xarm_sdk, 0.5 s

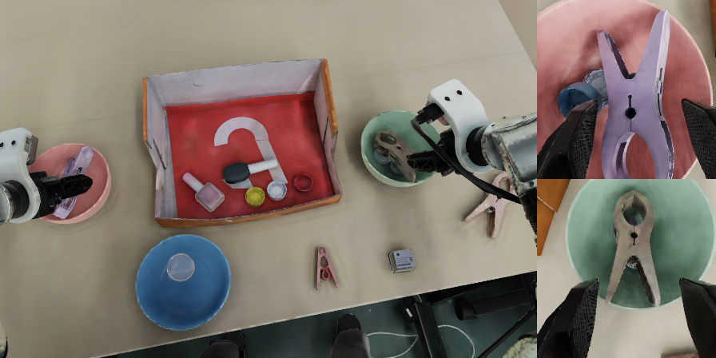R 355 -261 99, 40 24 -88, 42 -91 -5, 53. L 384 273 61, 52 -30 -80, -9 -95 30, 56. Camera 90 3 665, 41 -4 -91, -11 -99 0
right.set_servo_cartesian([354.6, -261.3, 99.2, -176.5, -27.6, 23.0])
right.set_gripper_position(554)
left.set_servo_cartesian([384.5, 272.7, 60.7, 159.3, -31.3, 5.6])
left.set_gripper_position(580)

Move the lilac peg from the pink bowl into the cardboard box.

right.set_servo_cartesian([354.6, -261.2, 99.2, -176.4, -27.5, 22.9])
right.set_gripper_position(562)
left.set_servo_cartesian([384.1, 275.5, 60.5, 159.7, -31.0, 5.2])
left.set_gripper_position(0)
